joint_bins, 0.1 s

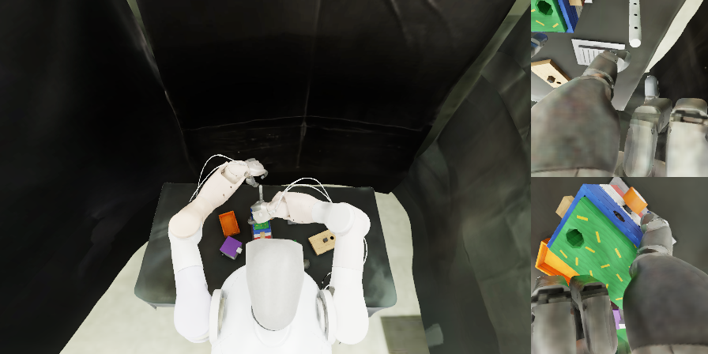R joints 112 -10 -50 80 -131 -24 13, 484 37 121, 50 6 -87, 13 -99 0, 92, tips -62 -45 199, -60 -156 198, -22 -78 97, -3 -80 91, 16 -85 80. L joints 95 -20 -9 51 -107 12 23, 630 47 209, 13 -8 -99, 80 -58 15, 31, tips -45 76 196, -43 116 196, -25 78 97, -3 80 93, 15 86 83. Camera -113 10 1352, 56 0 -83, 0 -100 -1

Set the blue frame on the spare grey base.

127 128 127 127 128 128 127 254 128 128 128 128 128 128 128 128 128 128 128 128 128 128 128 128 128 128 128 128 128 128 87 128 128 128 128 128 128 128 128 128 128 128 128 128 128 128
